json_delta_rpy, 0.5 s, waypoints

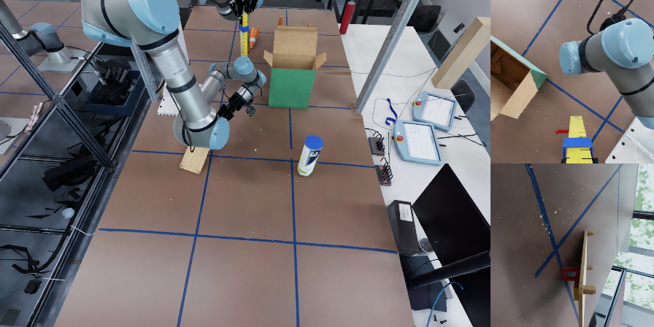R 223 -284 109, -64 -63 -44, -15 -46 87, 40. L 334 19 450, 0 -1 -100, -83 -56 0, 23. Camera 421 -1128 995, -4 57 -82, 100 7 0

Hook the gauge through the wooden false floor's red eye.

{"right": {"position": {"x": -53.7, "y": -51.6, "z": -36.3}, "rotation": {"roll": -5.7, "pitch": 3.5, "yaw": -2.5}}, "left": {"position": {"x": 0.2, "y": -0.2, "z": 3.1}, "rotation": {"roll": 0.7, "pitch": 0.2, "yaw": 0.1}, "grip": 0.00}}
